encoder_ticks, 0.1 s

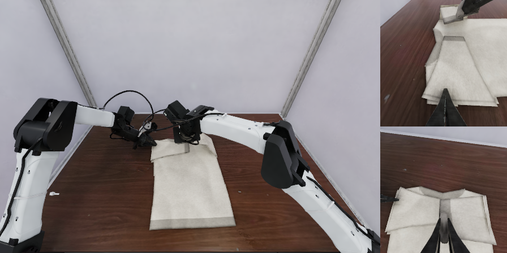R joints 51 149 140 -51 23 35, 439 28 85, 59 9 -80, 17 -99 1, 11. L joints -12 137 94 -27 49 63, 462 178 19, 7 -78 -62, -100 -10 0, 0. Camera -79 6 575, 77 0 -63, 0 -100 0
2625,3743,3640,1463,2314,2443,11,1916,3607,3123,1738,2606,2769,0

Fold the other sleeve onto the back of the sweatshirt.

2632,3726,3650,1499,2336,2454,0,1916,3607,3123,1738,2606,2769,0
